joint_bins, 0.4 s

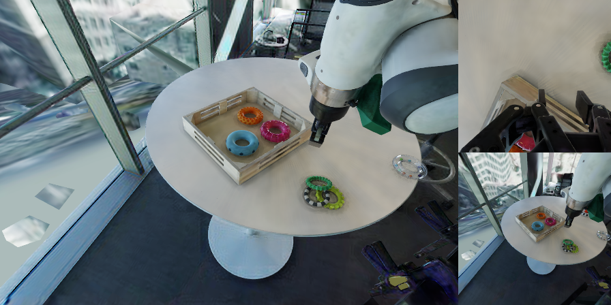R joints 18 17 0 -128 -34 145 12, 545 125 103, 17 -29 -94, -55 77 -33, 41. Camera 290 524 479, 60 -34 -73, -48 -88 1

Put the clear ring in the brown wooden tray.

124 113 120 107 125 131 140 120
